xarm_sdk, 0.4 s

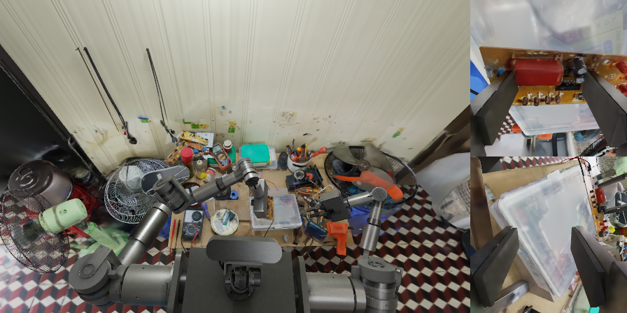R 366 -343 203, -9 81 -58, 34 58 74, 34. L 383 -133 190, 1 -31 -95, 100 -5 2, 44. Camera -84 26 1330, 55 0 -83, 4 -100 3
right.set_servo_cartesian([366.3, -342.8, 202.7, 128.1, -18.9, 172.1])
right.set_gripper_position(360)
left.set_servo_cartesian([382.6, -133.0, 190.5, 178.7, 17.7, 86.7])
left.set_gripper_position(466)

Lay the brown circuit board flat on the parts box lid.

right.set_servo_cartesian([366.3, -342.7, 202.6, 128.1, -18.9, 172.1])
right.set_gripper_position(372)
left.set_servo_cartesian([383.3, -133.2, 180.3, 178.6, 17.7, 86.9])
left.set_gripper_position(400)
